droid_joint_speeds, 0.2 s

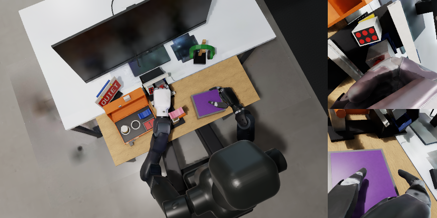R joints 1 1 -20 -30 -42 6 37, 380 -197 93, 52 65 -56, 85 -43 29, 54, tips 17 83 173, 17 151 187, 0 92 117, -19 97 120, -36 104 117. L joints -29 12 -29 -10 89 5 -25, 503 12 127, 60 -24 -76, 64 -44 64, 33, tips -4 93 164, -3 145 176, 10 97 113, 24 100 112, 41 104 109. Camera 177 167 1456, 18 -8 -98, -44 -90 0

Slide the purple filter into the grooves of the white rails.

[0.08, 0.00, -0.03, 0.01, 0.04, -0.06, -0.04, 0.39, 0.000, 0.000, 0.000, 0.000, 0.000, 0.000, 0.000, 0.000, 0.000, 0.000, 0.000, 0.000, 0.000, 0.000, 0.000, 0.05, -0.12, 0.11, 0.07, 0.15, -0.13, 0.08, 1.00, 0.000, 0.000, 0.000, 0.000, 0.000, 0.000, 0.000, 0.000, 0.000, 0.000, 0.000, 0.000, 0.000, 0.000, 0.000]
